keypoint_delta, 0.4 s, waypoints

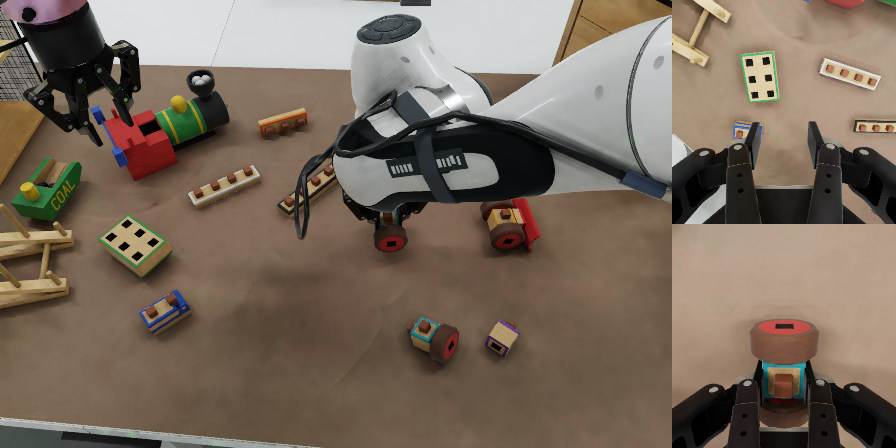R 57 655 506, 2 100 1, 100 -2 9, 32. L -312 451 518, 0 100 0, 67 0 74, 45. Camera 703, -3 79 61, 100 4 0

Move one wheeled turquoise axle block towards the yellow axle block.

R499507497526498501463500494 L500500500497500497503500504
